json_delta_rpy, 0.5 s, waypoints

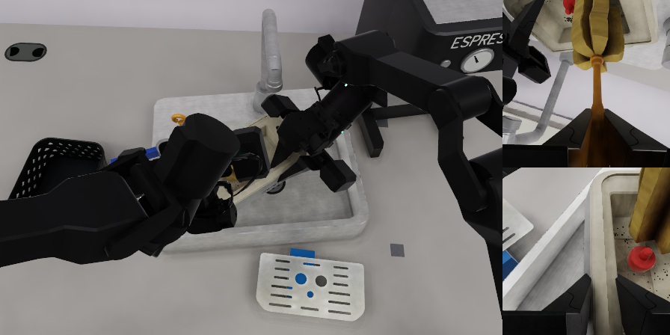R 357 -37 105, -36 59 -72, 79 60 10, 21. L 333 72 225, 85 -10 -52, -5 96 -27, 12. Camera -4 -6 710, 52 2 -85, 4 -100 0

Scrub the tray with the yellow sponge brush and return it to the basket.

{"right": {"position": {"x": 0.6, "y": -0.8, "z": -1.9}, "rotation": {"roll": -0.2, "pitch": 0.2, "yaw": 0.0}, "grip": 0.00}, "left": {"position": {"x": 0.4, "y": 0.4, "z": -6.2}, "rotation": {"roll": -0.4, "pitch": -0.3, "yaw": 0.0}, "grip": 0.00}}
